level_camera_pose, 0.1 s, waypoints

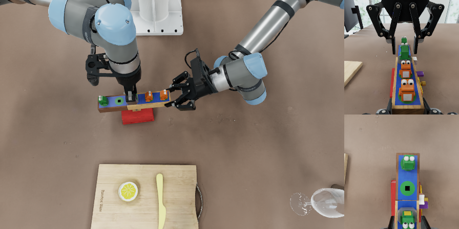R -101 658 351, 0 100 0, -12 0 99, 47. L 10 706 365, -85 51 -10, -11 1 99, 49. Camera 803, 4 92 39, 100 -4 0
R475665338500600500488500599047 L503676341415551490489501599049

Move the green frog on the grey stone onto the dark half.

R475665338500600500488500599006 L502676341414550490489501599009
